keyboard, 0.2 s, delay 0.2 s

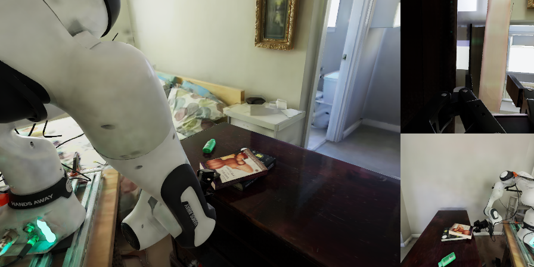R 24 482 628, 58 21 79, 13 -98 17, 47. Camera 520, -2 43 90, 100 6 0

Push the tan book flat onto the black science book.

> a6 r1 s10 x1
